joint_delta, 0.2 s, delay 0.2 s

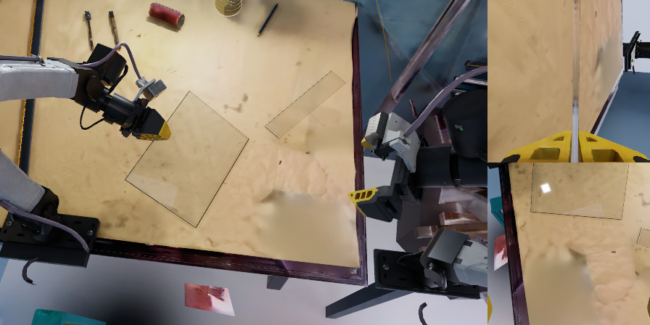R joints 56 44 61 -59 -14 -13, 87 -190 280, 18 74 -64, 97 -24 0, 93. L joints -17 92 44 -30 60 -8, 220 184 91, -14 -85 -50, -19 -47 86, 2. Camera -193 -21 820, 45 3 -89, 11 -99 2

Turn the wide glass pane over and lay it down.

R500500500500500500501 L504568478571590491498
